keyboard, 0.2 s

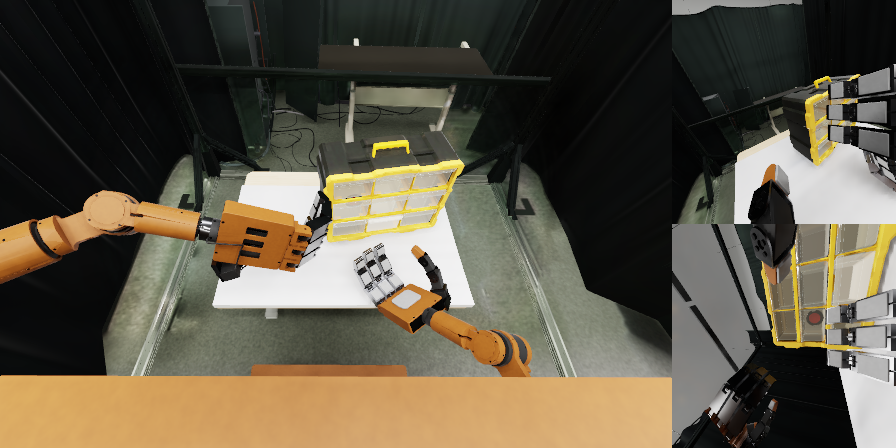R 190 683 405, -19 -78 59, 96 -28 -6, 86, tips -132 -41 141, -188 -137 128, -167 -168 124, -141 -194 112. L -141 542 407, -29 32 90, 86 -32 40, 92, tips -133 48 137, -184 152 123, -160 181 122, -131 205 111. Camera 857, 2 80 59, 100 -2 0

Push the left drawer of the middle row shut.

esc
